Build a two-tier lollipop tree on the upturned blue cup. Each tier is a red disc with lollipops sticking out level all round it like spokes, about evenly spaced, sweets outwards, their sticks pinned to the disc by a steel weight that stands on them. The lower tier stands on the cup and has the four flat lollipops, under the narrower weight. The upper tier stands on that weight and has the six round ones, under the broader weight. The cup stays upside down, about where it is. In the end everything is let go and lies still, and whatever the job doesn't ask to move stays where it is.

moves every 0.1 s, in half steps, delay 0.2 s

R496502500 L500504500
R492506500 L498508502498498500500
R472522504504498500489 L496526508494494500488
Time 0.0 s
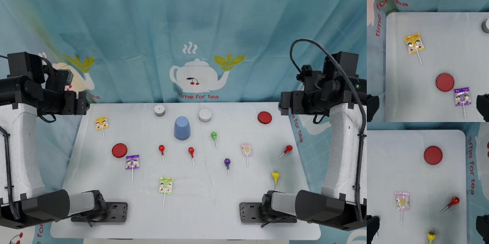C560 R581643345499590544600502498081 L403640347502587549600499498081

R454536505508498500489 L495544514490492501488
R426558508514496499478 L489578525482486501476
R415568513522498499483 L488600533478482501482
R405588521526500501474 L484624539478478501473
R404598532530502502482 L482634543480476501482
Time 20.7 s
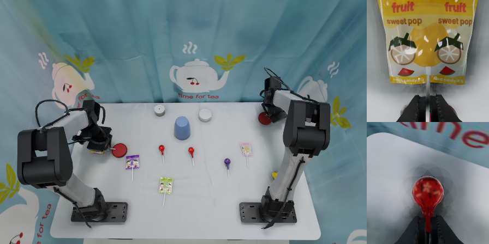C560 R600715378542588520533505406003 L410713341506600496519502598003

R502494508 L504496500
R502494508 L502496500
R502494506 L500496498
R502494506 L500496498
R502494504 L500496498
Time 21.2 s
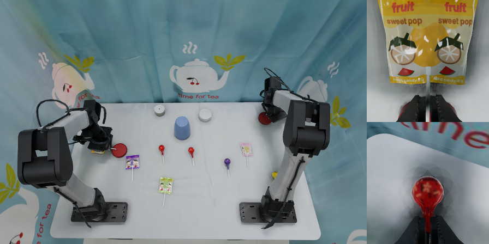C560 R600715378542588520533506406003 L410713341506600496518502598003

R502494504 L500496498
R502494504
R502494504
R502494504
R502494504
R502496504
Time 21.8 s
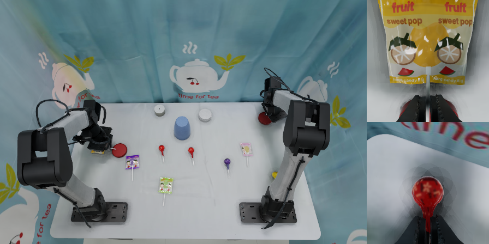C560 R600715379542588520533506406003 L410712341506600496518502598003

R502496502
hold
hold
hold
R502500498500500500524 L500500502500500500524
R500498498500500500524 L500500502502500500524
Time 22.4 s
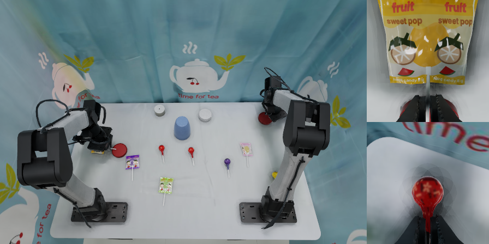C560 R601714379543588521532507406003 L410712341506600496518502598003

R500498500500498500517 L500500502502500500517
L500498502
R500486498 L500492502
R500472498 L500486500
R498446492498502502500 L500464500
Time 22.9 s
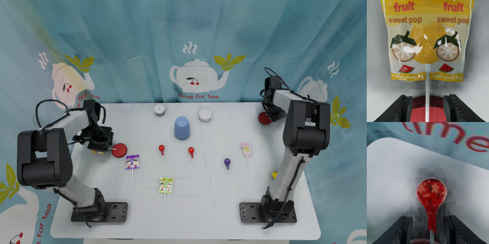C560 R601714379543588521532507406025 L410712341506600497518502598025

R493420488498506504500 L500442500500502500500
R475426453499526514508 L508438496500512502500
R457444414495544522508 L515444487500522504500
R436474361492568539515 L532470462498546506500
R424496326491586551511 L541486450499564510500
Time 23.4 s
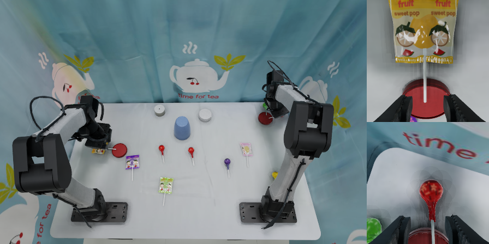C560 R600706378543588519527508404031 L411705341506600499520500598025

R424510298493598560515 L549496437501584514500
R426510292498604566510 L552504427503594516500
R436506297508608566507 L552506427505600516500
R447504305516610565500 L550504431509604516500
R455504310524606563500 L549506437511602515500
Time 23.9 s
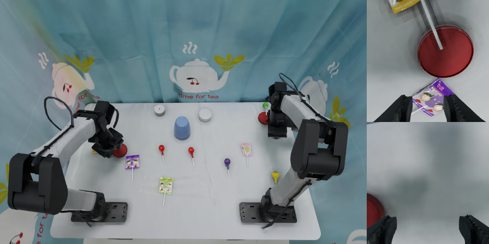C560 R588704347523597503475509403053 L423701330502600500562499579025

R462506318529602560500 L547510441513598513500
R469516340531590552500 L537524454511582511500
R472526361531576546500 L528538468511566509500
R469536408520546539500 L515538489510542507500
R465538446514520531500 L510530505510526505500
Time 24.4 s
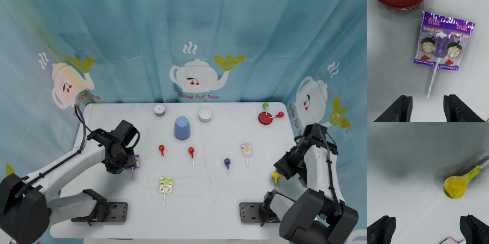C560 R587704311501598519417511446054 L435703315499600505596500526025

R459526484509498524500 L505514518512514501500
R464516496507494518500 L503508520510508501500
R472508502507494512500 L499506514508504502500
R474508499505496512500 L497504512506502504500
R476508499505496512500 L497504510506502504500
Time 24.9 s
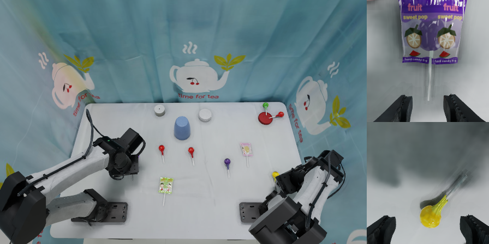C560 R586708302495597525408506462054 L437707313499600508599500512025

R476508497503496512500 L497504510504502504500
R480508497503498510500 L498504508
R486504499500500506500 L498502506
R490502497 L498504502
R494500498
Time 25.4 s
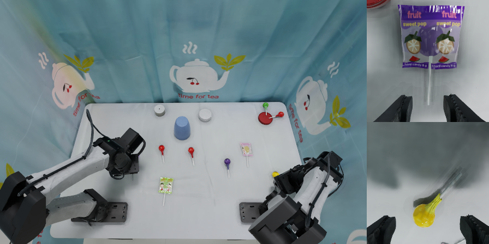C560 R583709302491596527408503460054 L437707315498599511599501512025

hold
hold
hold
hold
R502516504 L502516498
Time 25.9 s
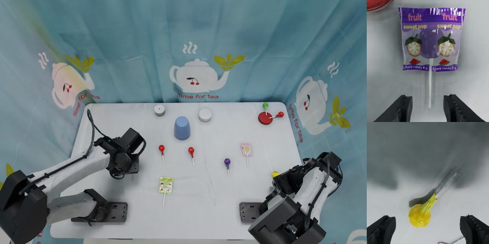C560 R582709302490596527408502461054 L437708315497599510599501511025

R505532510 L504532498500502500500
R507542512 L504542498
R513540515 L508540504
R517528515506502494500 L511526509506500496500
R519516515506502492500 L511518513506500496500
